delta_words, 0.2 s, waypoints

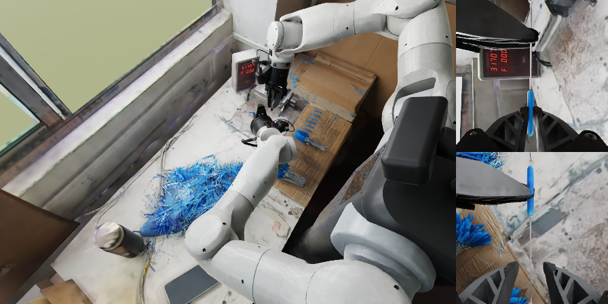R 173 682 595, -7 93 -37, -27 34 90, 27. L 101 684 562, -15 42 89, 12 90 -41, 4. Camera 833, 0 87 50, 100 0 0

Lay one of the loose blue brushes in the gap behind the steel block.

R near 1 tipaway 0 close 1 L right 2 up 3 away 2 tipaway 0 close 4
